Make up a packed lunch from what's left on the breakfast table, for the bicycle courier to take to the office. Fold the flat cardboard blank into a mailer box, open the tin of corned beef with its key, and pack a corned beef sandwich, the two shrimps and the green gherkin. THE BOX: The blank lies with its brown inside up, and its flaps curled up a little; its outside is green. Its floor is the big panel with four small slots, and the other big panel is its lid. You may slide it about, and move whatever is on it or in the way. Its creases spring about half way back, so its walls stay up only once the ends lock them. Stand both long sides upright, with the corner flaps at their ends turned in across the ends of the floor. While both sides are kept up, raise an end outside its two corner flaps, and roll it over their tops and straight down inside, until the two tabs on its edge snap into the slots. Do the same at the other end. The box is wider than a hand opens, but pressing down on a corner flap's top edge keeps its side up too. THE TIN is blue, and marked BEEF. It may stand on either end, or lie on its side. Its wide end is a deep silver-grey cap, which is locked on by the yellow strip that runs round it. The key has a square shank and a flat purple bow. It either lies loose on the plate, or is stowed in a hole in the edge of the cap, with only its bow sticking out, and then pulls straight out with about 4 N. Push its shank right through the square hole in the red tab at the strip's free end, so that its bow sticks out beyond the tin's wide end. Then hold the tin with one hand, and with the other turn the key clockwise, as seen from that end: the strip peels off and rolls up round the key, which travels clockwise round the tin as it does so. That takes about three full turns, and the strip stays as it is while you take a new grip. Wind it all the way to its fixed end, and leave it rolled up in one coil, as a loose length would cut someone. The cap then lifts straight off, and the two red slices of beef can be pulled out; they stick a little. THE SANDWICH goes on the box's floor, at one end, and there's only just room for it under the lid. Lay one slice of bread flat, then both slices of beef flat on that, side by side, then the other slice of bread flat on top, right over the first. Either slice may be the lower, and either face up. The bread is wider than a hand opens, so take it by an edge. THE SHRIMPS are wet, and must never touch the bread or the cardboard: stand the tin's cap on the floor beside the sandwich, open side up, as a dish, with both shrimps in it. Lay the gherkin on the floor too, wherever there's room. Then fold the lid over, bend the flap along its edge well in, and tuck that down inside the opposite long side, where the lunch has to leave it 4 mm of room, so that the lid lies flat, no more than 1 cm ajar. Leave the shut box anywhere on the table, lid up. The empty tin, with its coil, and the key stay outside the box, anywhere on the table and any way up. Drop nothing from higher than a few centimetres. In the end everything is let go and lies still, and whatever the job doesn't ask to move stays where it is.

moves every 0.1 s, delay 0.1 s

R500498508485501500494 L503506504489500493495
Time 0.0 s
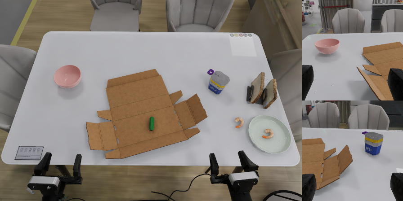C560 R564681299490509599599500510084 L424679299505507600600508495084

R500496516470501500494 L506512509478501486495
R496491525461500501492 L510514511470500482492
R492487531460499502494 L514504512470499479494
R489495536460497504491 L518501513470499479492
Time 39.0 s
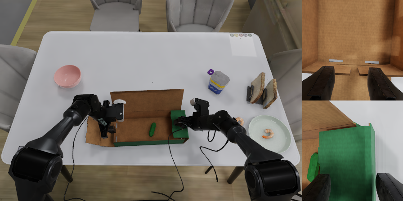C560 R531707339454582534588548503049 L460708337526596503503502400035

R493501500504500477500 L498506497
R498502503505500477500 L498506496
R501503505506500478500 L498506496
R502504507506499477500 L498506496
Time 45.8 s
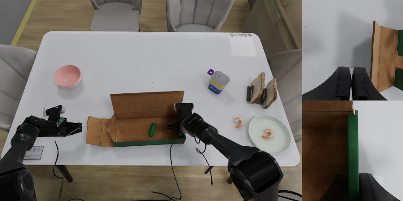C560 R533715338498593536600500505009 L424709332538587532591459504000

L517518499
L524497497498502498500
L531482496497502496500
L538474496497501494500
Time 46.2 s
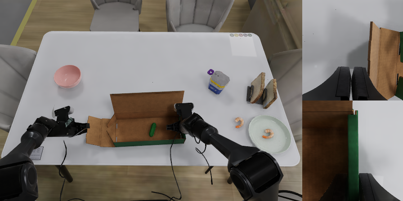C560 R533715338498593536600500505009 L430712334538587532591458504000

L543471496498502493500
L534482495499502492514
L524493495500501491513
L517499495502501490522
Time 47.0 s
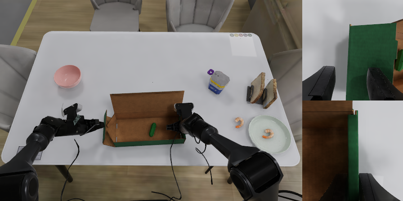C560 R533715338498593536600500505009 L444704334553577536582442503036

L518513496500502481511
L521516495499503478515
L524516493499503476511
L525507493500504479493
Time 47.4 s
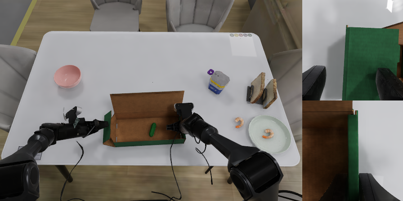C560 R533715338498593536600500505009 L447708335564566540571430504057

L526497492500504482489
L526493491499505494494
L525493490498505505500
L526494490497505512500
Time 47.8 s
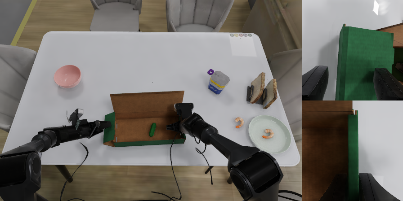C560 R533715338498593536600500505009 L451710336568560542565424504049

L525495490497505515500
L523497491497504517500
L521499491497504519500
L519500493497503520500
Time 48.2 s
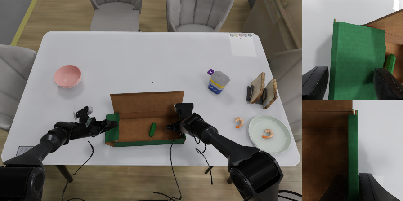C560 R533715338498593536600500505009 L456708336555573540578438505049

L518501494497503520500
L518502494497503520500
L516503495498502521500
L511505496499501522500
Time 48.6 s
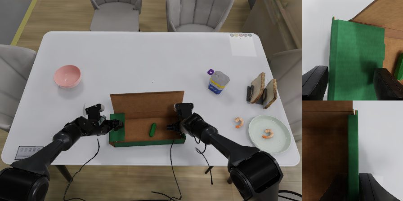C560 R533715338498593536600500506009 L461708335538585536590457505049

L506508497499501523500
L502510499499501523500
L500511499500502524500
L497515500501502516487
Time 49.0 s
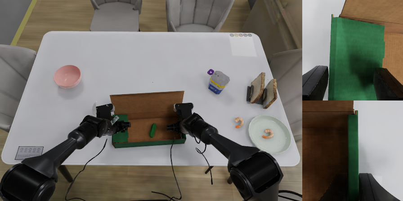C560 R533715338498593536600499506009 L464710334518592534598479506049

L495517501502502508487
L495517502502503503493
L495516501502504500485
L493515501502504498485
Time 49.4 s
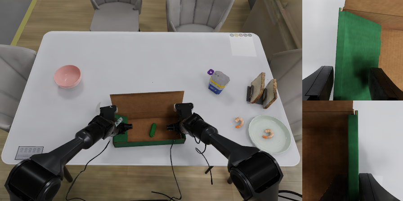C560 R533715338498593536600500505009 L463713334510594534599486507034

L494513501502504497492
L496511501502504497500
L496509501502504504493
L495507501501504511493
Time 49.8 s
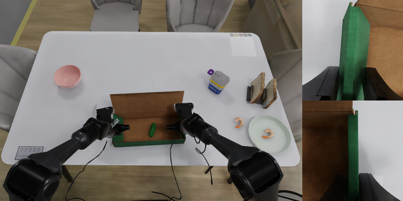C560 R532715338498593536600500505009 L461715334515593533598481507022

L496506500501503516490
L496505500500504518493
L497504500501504514493
L498504501501504509495
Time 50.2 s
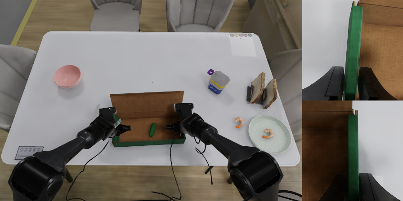C560 R532715338498593536600500505009 L460716334503594533600494507013

L498504501501504506488
L498504501501504504489
L499503501501504503490
L499504501501504503491
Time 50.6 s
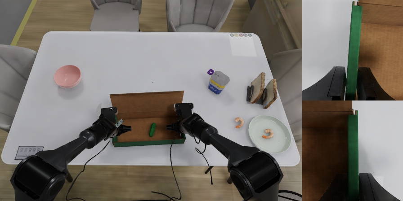C560 R532715338498593536600500505009 L459716334500595532600497507010

L499504501501503503491
L499503501502503503491
L499503501501503503491
L499503501501501502492
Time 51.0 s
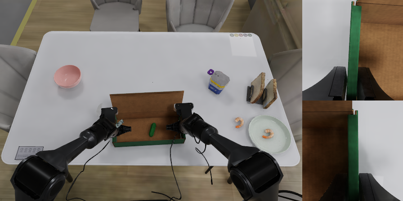C560 R532715338498593536600500505009 L459716334500594533600499505009

L500503501501501501492
L500503500500501501492
L499503500
L499502500
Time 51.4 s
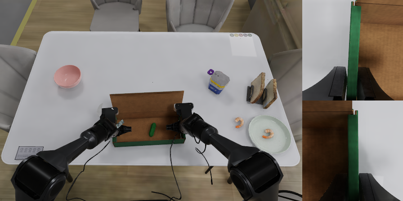C560 R532715338498593536600500505009 L459716334499594534600500505009

L500502500
L500502500
L499502500
L499502500
L500502500
L500502500
R500501500500500500521 L499502500500501500520
R500501500500500500521 L500502500500501500520
R500500500500500500514 L499501500500501500514
L499495501
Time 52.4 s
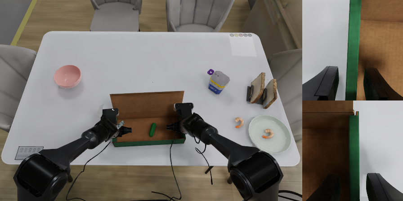C560 R532715338498593536600500505028 L459718334499595532600500504027

L499494502
L500494501
L500494501
R501483493 L500480495
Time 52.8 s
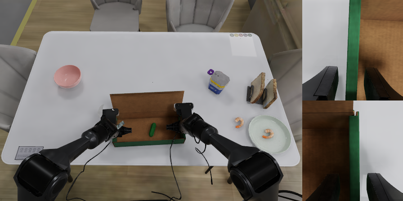C560 R532715338498593536600500505028 L459718334499595533600500503027

R502466487 L501466489
R516466498504502501500 L509457484501501500500
R530475511508503501500 L521455482502504499500
R550492528513506502500 L542463488504510498507
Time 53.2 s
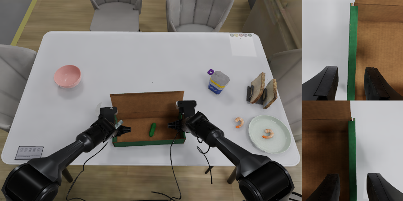C560 R534705337496591540600502504028 L460708331499594535600500502027

R563502539518507502500 L558472494505513498507
R571505542521507501506 L569486502504514499507
R573503542523506499506 L571497508503512500505
R576501538523506497505 L569512511501510502505
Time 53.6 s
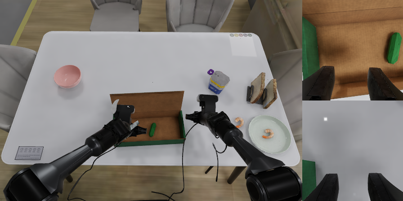C560 R554704349498582557600506494032 L479698330507592540599498487036

R577501534523506496500 L567520513501509502500
R579500528522506495500 L544515509501505502500
R580498524522505495500 L522507504
R580497517523506495500 L506499502
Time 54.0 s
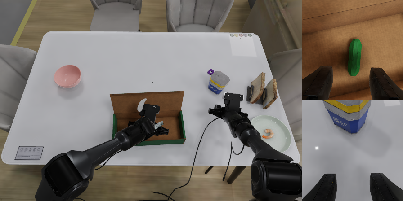C560 R581706359508567574599504486035 L498705333509592539597500477039

R581496511523506495500 L502495502
R581495503523507493506 L502495502
R581494498523507492506 L502495501
R580493491523508491500 L502497501
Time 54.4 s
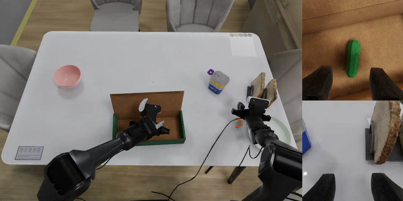C560 R609708361519550585597503477039 L499705334509592539597500477039

R580492485523509491500 L501498500
R553488491518505493500
R527484498513502495500
R508482504509500496500
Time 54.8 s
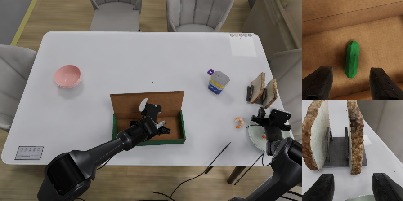C560 R631711356529536589595501468041 L499704334509591540597500478039

R503482505508499496500
R503484505507500497500
R503484505507500497500
R503486504506500498500
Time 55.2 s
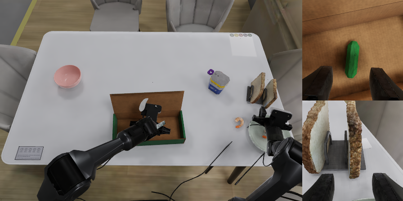C560 R631710356529533590595500469041 L499704334509591540597500478039

R503490502504500499500
R503494500
R502497499
hold
